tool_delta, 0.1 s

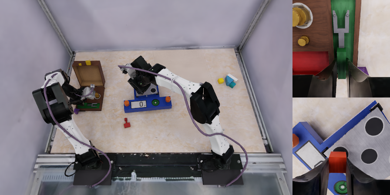R -72 855 531, -45 84 29, 56 2 83, 24. L -401 923 490, 42 91 -1, -2 0 -100, 14. Camera 967, -4 87 49, 100 4 0

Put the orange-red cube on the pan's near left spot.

R498502511502500499476 L501502507499500499486
